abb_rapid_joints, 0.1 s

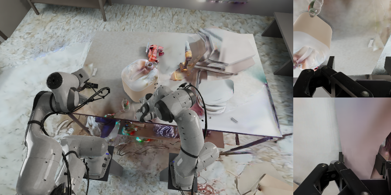R joints 34 41 4 -131 9 175 -55, 404 5 10, 1 8 -100, -99 14 0, 56. L joints 3 -63 8 -161 3 127 7, 349 360 509, 49 -1 -87, 2 100 0, 89. Camera -140 -33 1358, 47 3 -88, 11 -99 2
T_ROB_R: MoveAbsJ [33.6,40.6,3.7,-130.9,8.5,174.8,-55.0], vmax, fine, tool0;
T_ROB_R: g_MoveTo 56.0;
T_ROB_L: MoveAbsJ [2.7,-63.4,8.5,-160.7,3.4,126.7,6.7], vmax, fine, tool0;
T_ROB_L: g_MoveTo 88.8;

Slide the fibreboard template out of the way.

T_ROB_R: MoveAbsJ [30.1,35.8,4.4,-135.5,7.8,174.4,-57.0], vmax, fine, tool0;
T_ROB_R: g_MoveTo 15.2;
